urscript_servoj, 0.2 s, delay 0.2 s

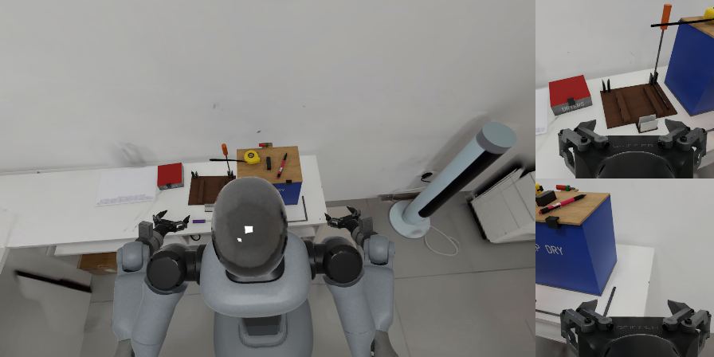R joints -121 73 71 134 20 -33 -38, 291 -334 199, 76 24 -60, 27 -96 -5, 102. L joints 128 -71 -73 -135 -29 32 32, 304 332 209, 78 -25 -58, -28 -96 4, 102. Camera -182 -24 1323, 49 -2 -87, -4 -100 0
servoj([-2.1186, 1.2823, 1.2316, 2.3466, 0.3566, -0.5776, -0.6705]) # right
rq_move(0) # right
servoj([2.2273, -1.2347, -1.2741, -2.3614, -0.5028, 0.5540, 0.5502]) # left
rq_move(0) # left

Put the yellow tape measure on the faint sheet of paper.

servoj([2.1945, -1.0595, -1.3430, -2.3088, -0.5419, 0.5811, 0.6722]) # left
